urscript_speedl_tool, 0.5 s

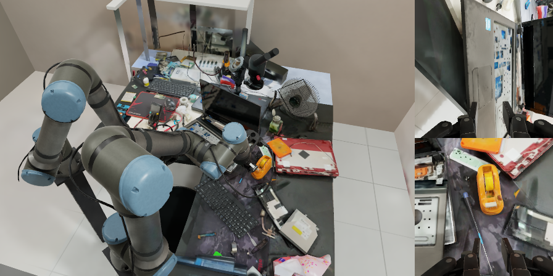R 164 977 740, 27 93 26, 69 1 -73, 30. L -107 1038 878, 59 58 57, 42 -82 39, 36. Camera 1112, 0 73 68, 100 0 0

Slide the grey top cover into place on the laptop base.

speedl(in_tool([-0.002, -0.063, 0.017, 0.00, 0.00, 0.00]), a=5) # right
rq_move(167) # right
speedl(in_tool([0.080, 0.054, 0.024, 0.21, -0.21, 0.74]), a=5) # left
rq_move(149) # left
